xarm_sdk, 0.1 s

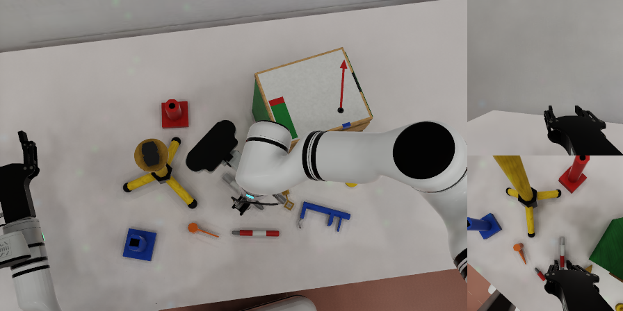R 321 -57 19, 1 0 -100, 58 -82 0, 26. L 485 344 152, 99 9 4, 9 -100 1, 62. Camera 171 13 935, 25 -6 -97, -23 -97 0
right.set_servo_cartesian([320.7, -57.5, 18.7, 179.9, -0.3, 35.2])
right.set_gripper_position(351)
left.set_servo_cartesian([484.5, 344.3, 151.7, 14.4, -87.4, 170.8])
left.set_gripper_position(850)

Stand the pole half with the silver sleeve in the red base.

right.set_servo_cartesian([321.7, -57.7, 12.2, 179.8, -0.4, 35.3])
right.set_gripper_position(350)
